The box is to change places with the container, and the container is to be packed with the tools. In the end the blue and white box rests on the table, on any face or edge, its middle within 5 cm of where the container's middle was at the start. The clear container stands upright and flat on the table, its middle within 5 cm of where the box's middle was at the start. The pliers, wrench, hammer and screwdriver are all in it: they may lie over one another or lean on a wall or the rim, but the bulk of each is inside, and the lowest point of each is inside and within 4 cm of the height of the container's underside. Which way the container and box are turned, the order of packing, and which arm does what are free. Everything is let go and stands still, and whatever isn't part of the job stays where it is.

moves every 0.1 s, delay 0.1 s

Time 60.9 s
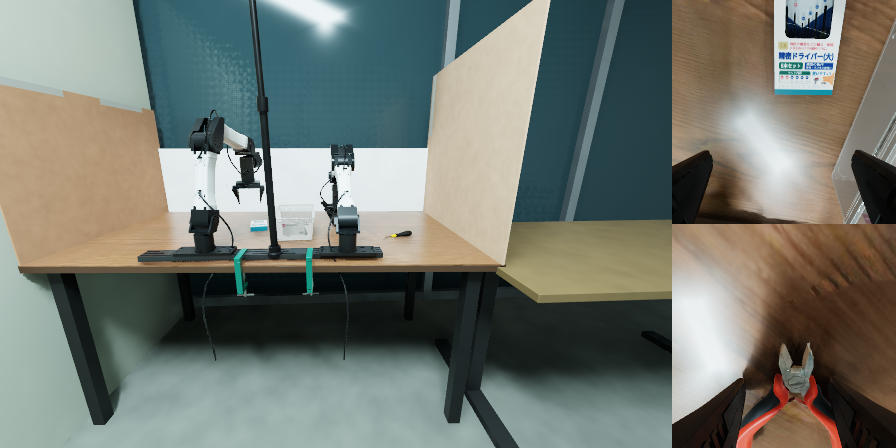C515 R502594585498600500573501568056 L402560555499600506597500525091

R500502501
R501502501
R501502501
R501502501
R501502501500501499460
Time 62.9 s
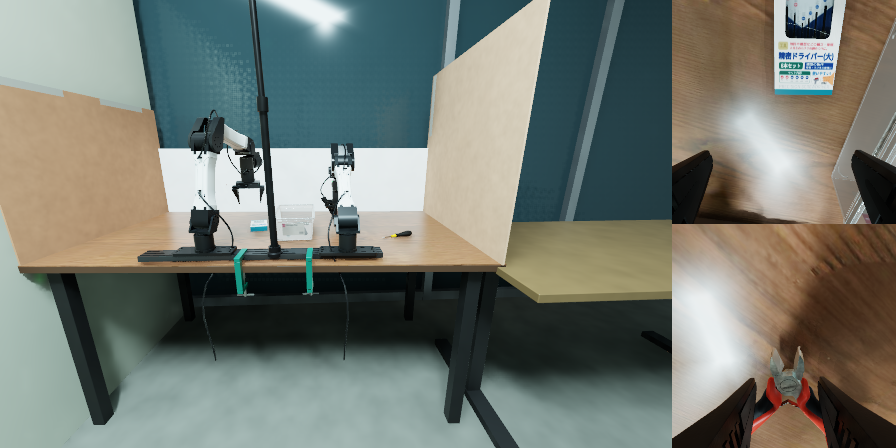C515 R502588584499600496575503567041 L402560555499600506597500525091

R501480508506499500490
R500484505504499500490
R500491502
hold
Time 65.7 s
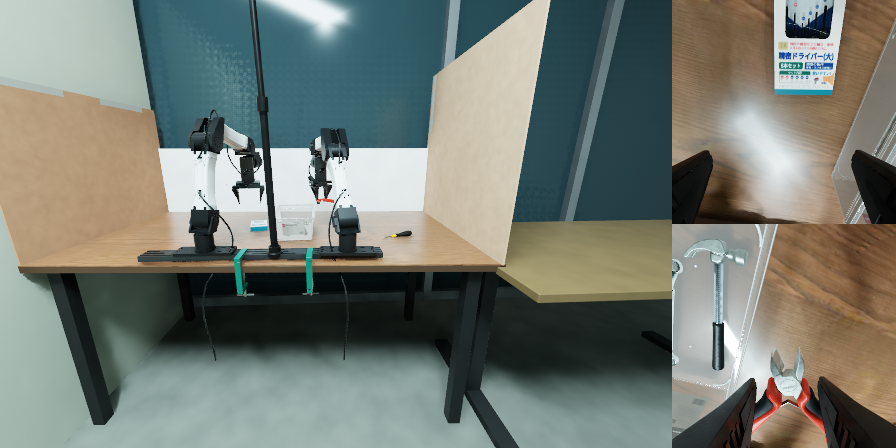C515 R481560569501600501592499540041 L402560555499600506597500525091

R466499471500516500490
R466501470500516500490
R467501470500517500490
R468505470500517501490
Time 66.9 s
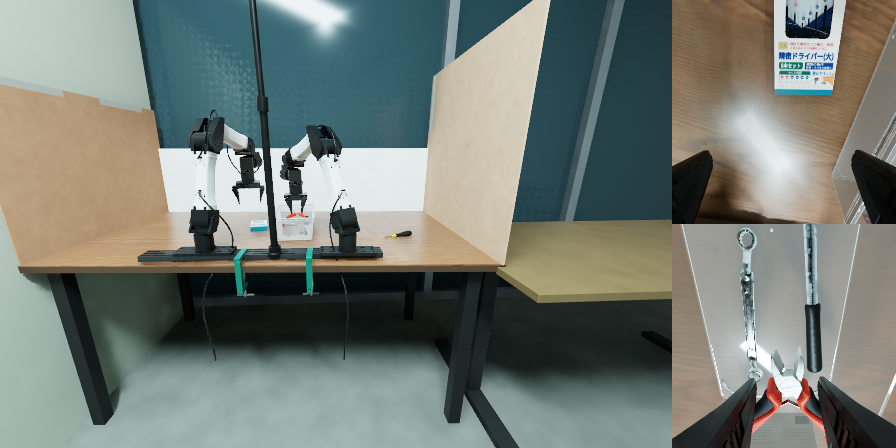C515 R456574550501600504599499510041 L402560555499600506597500525091

R500522490497502499490
R500522490496501499490
R500524490496501499490
R500525490496501498490
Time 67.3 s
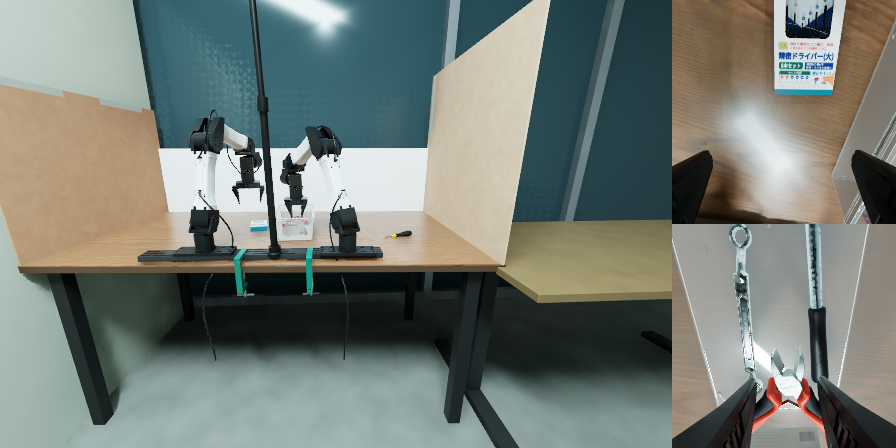C515 R456578550500600506600499509041 L402560555499600506597500525091

R501525489495501498490
R501525489495501498490
R501525489495501498490
R501525489495501498490
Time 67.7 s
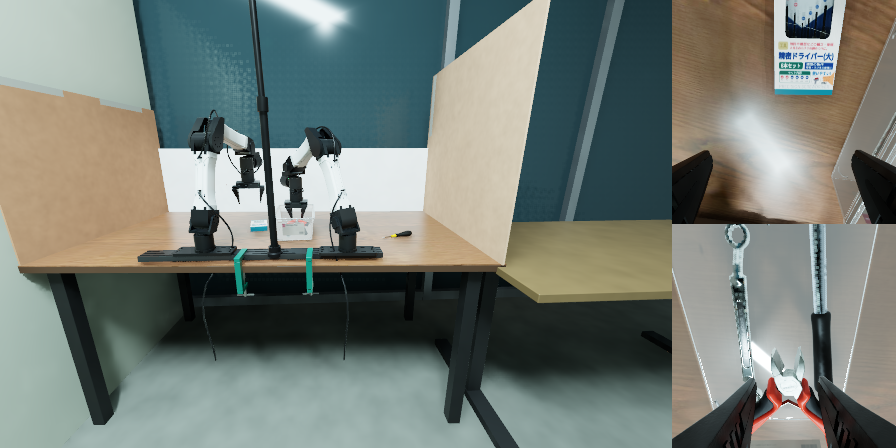C515 R455581550500600506600500508041 L402560555499600506597500525091

R501524489495501498490
R501521489495501498490
R501518489495501498490
R501516489495501498490
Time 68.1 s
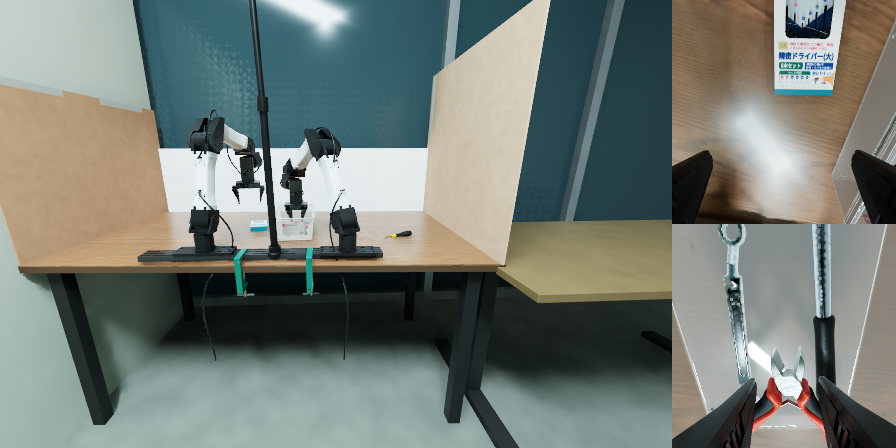C515 R455583550500600506600500508041 L402560555499600506597500525091

R501516489496501498490
R501516489496501498490
R501516489495501498490
R501512491496501498490
R500507495
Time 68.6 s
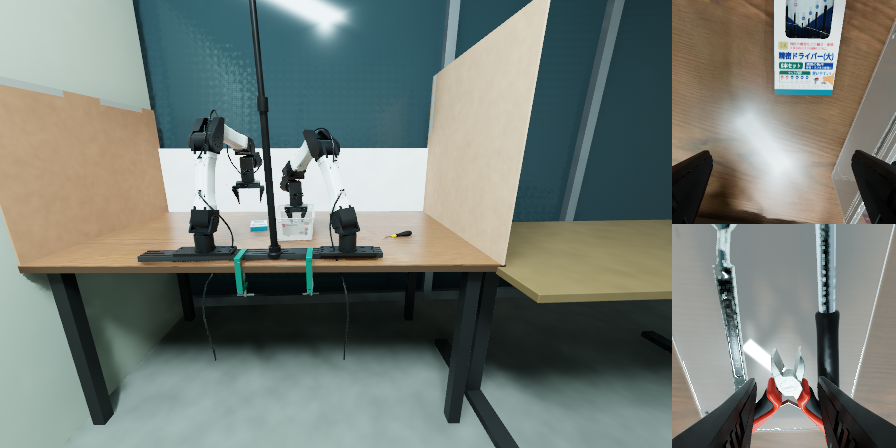C515 R456586549501600504600498508041 L402560555499600506597500525091

R500502497
hold
hold
hold
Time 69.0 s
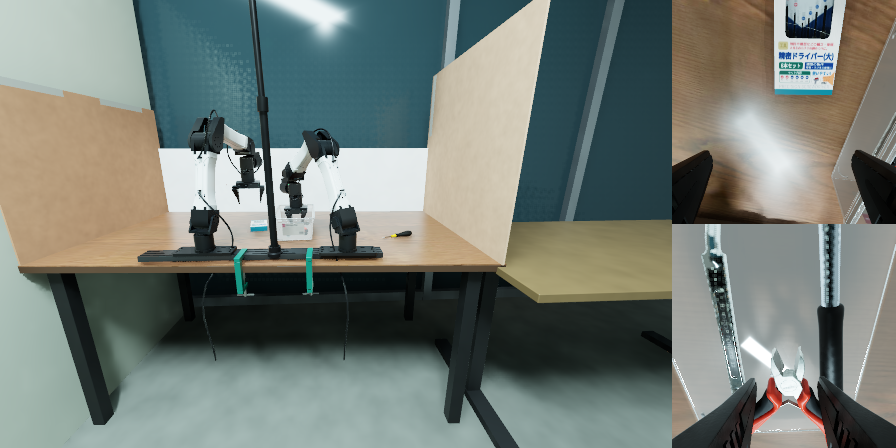C515 R456587548502600502600498507041 L402560555499600506597500525091

hold
R500500500500500500514
R500500500500500500512
R500500500500500500510
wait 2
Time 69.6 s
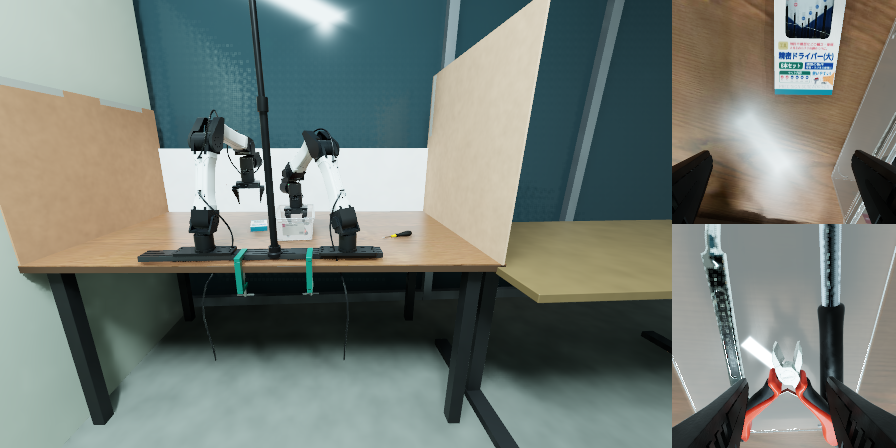C515 R456587548502600502600498507052 L402560555499600506597500525091

hold
R497483504503501502500
R494467509505503504500
R494453509506506504500
R493442512507509505500
R497440510507511505500
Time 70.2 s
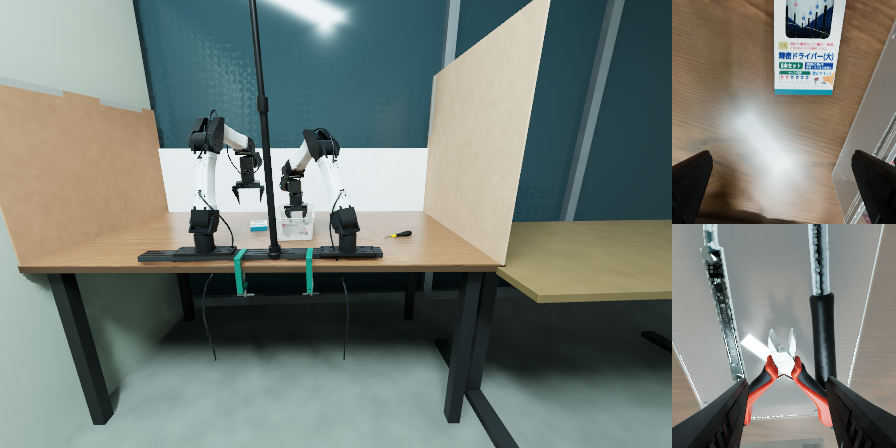C515 R456582547503600500600497504052 L402560555499600506597500525091

R502445508506512504500
R510450505504514503500
R516452505504515503500
R523455506505516503500
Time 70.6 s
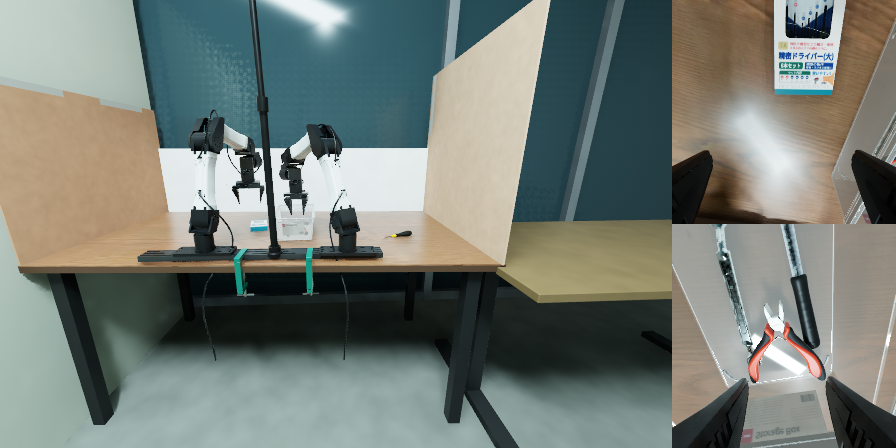C515 R458570545505600499600495494052 L402560555499600506597500525091

R529458507505517503500
R534462506505516503500
R537465506506516503500
R540470504506514503500
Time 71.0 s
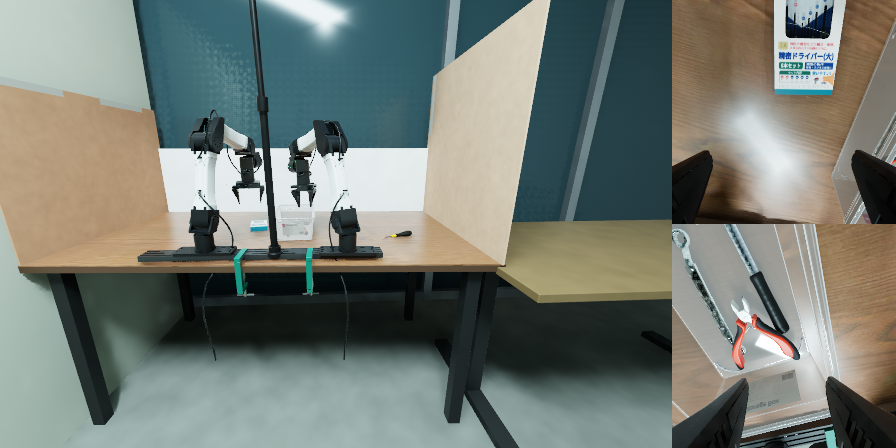C515 R468561545505600498597495478052 L402560555499600506597500525091

R544477501505513502500
R547485497503512501500
R547489495502511500500
R547491495502510500500
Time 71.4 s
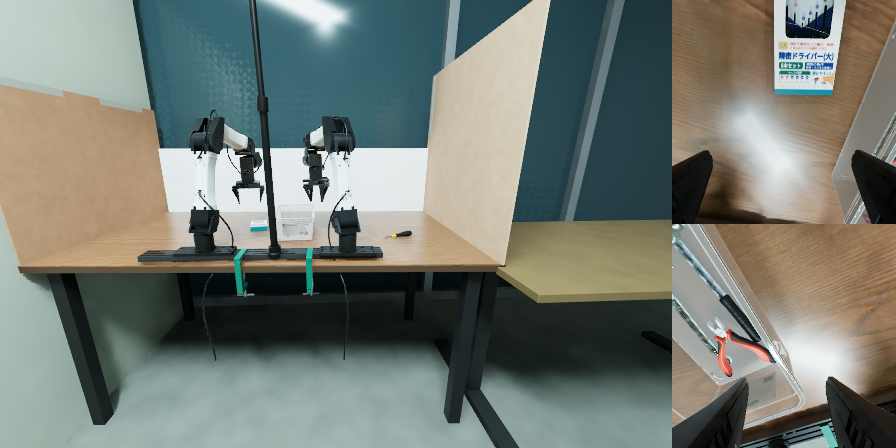C515 R481556546503600500593497463052 L402560555499600506597500525091

R546491495503508500500
R546491494503508500500
R546491494503507500500
R546492495503507500500
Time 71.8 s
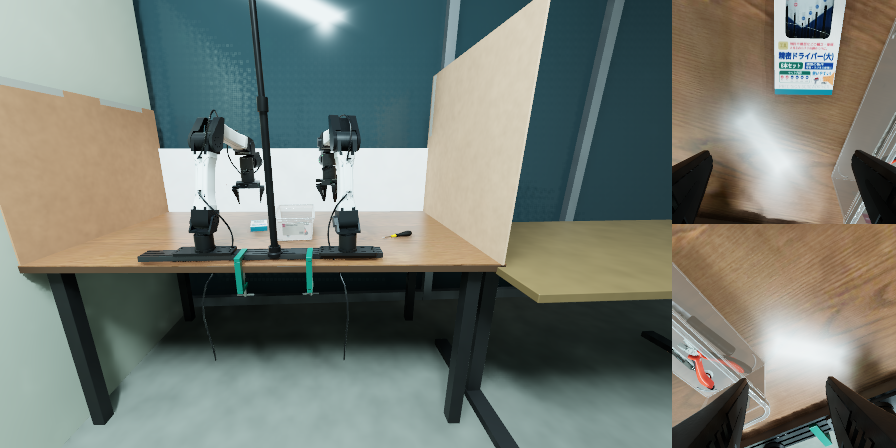C515 R496556544503600499587497452052 L402560555499600506597500525091

R546493495503507500500
R546493494503507500500
R546493494503507500500
R545492493503506499500
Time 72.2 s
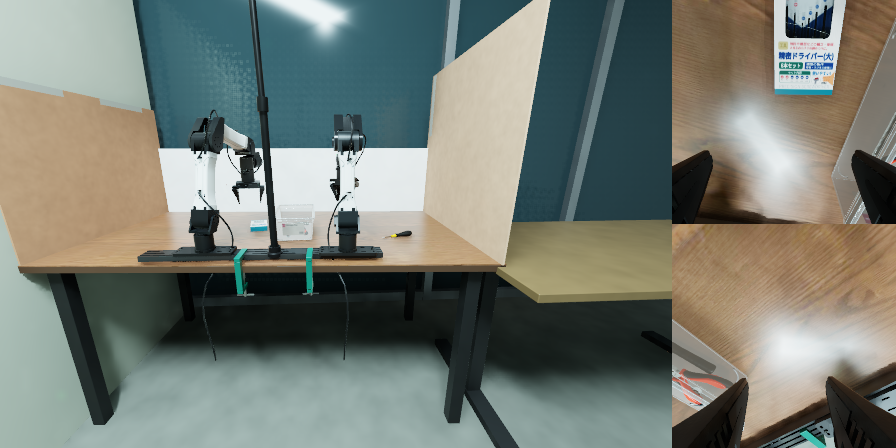C515 R511556543502600498581498442052 L402560555499600506597500525091

R545493493503506499500
R545493493502506499500
R546493492502507499500
R546493494503506499500
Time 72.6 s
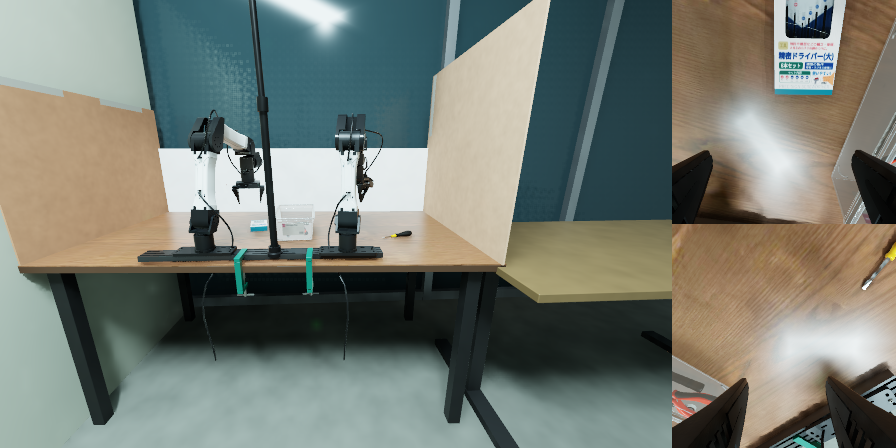C515 R525556541501600498574498433052 L402560555499600506597500525091

R546493496503506498500
R547493498502506498500
R547492499502507498500
R549493499502507498500
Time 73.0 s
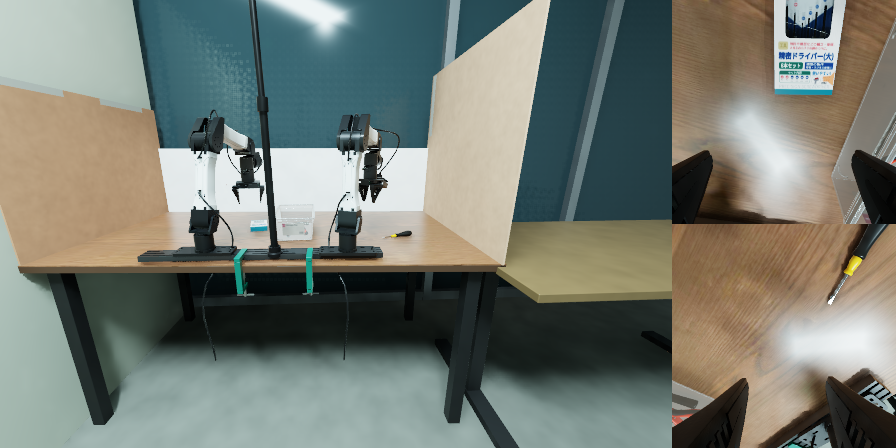C515 R539556539500600499567499426052 L402560555499600506597500525091

R549493498502507498500
R549496497502507498500
R548498496502508498500
R547502496502509497500
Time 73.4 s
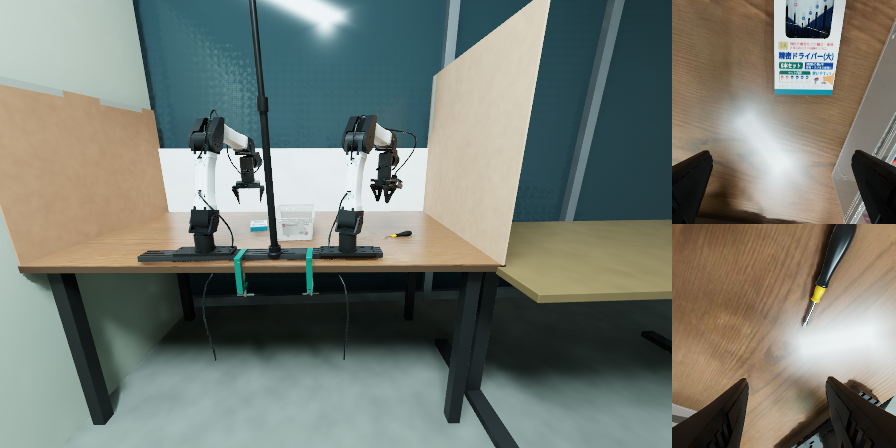C515 R553556538500600499558499419052 L402560555499600506597500525091

R546506497501510497500
R544512498501511497500
R542518498501512497500
R534521497501511497500
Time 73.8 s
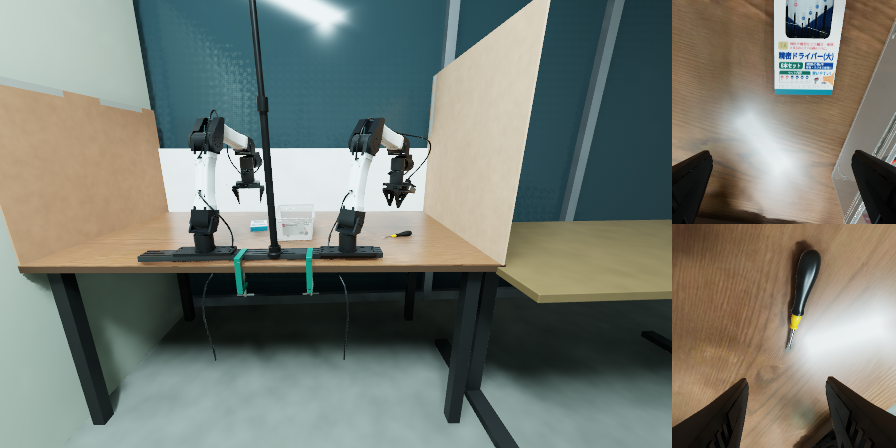C515 R566562537499600499548499412052 L402560555499600506597500525091

R526521496501511497500
R518520494500510498500
R511514492498508500500
R509513492498507500500
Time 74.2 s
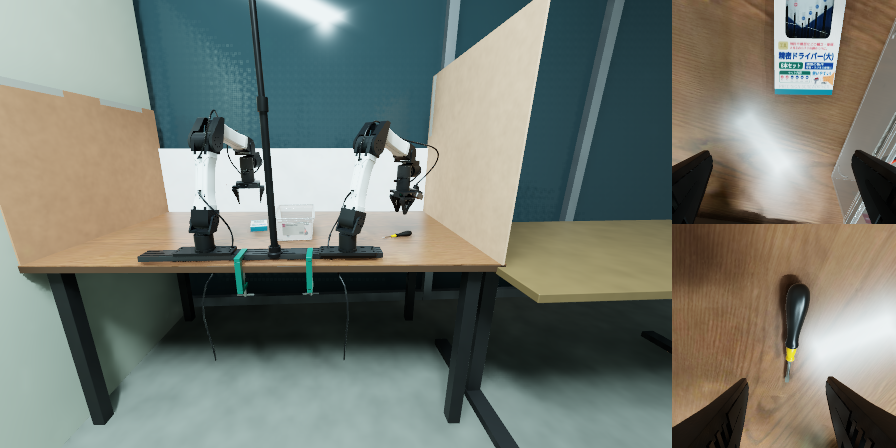C515 R573569538502600501540500408052 L402560555499600506597500525091

R508513494499506499500
R508514493499506499500
R507512492498505500500
R507511493498505500500
